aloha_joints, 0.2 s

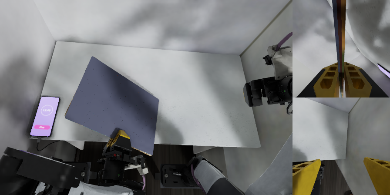R joints -35 71 90 -80 0 -45, 211 -379 296, 40 -28 -87, 10 -93 34, 94. L joints -104 100 45 -83 -78 -14, 114 21 136, 99 -8 -14, -6 59 -81, 6. Camera -8 -7 695, 41 -8 -91, 2 -100 10
[-1.818, 1.753, 0.787, -1.451, -1.356, -0.238, 0.06, -0.607, 1.232, 1.575, -1.405, 0.001, -0.781, 1.00]

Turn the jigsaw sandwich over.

[-1.840, 2.057, 0.820, -1.457, -1.358, -0.880, 0.00, -0.607, 1.232, 1.575, -1.405, 0.001, -0.781, 1.00]
